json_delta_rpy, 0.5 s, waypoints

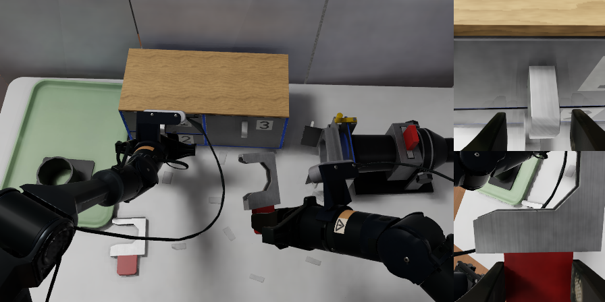R 199 -62 296, 32 70 -64, 37 -71 -60, 40. L 447 144 86, 74 -8 -66, -5 -100 7, 39. Camera -17 -7 956, 44 1 -90, 3 -100 0

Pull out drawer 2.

{"right": {"position": {"x": 0.1, "y": 0.1, "z": -0.1}, "rotation": {"roll": 0.0, "pitch": 0.1, "yaw": 0.0}, "grip": 0.00}, "left": {"position": {"x": -19.3, "y": 1.7, "z": -29.3}, "rotation": {"roll": 3.9, "pitch": 3.1, "yaw": 1.8}, "grip": 0.40}}
